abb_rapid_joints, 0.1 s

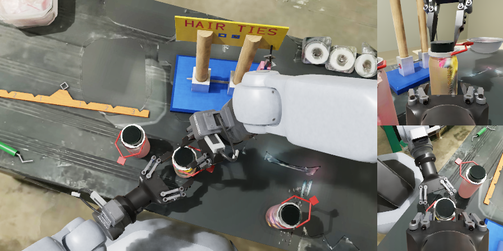R joints 22 71 -104 88 39 -5 -34, 312 20 164, -25 37 -89, 83 55 0, 42. L joints 80 -73 2 -65 -3 -34 0, 313 18 68, 78 -57 -26, -59 -81 0, 70. Camera 165 -23 1134, 21 6 -98, 26 -97 0
T_ROB_R: MoveAbsJ [21.6,71.4,-104.0,87.8,39.3,-5.3,-34.3], vmax, fine, tool0;
T_ROB_R: g_MoveTo 41.7;
T_ROB_L: MoveAbsJ [79.7,-73.4,2.2,-65.5,-2.7,-33.9,0.4], vmax, fine, tool0;
T_ROB_L: g_MoveTo 70.0;

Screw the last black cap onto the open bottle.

T_ROB_R: MoveAbsJ [21.4,71.5,-104.0,87.7,39.3,-5.6,-34.2], vmax, fine, tool0;
T_ROB_R: g_MoveTo 0.0;
T_ROB_L: g_MoveTo 69.7;
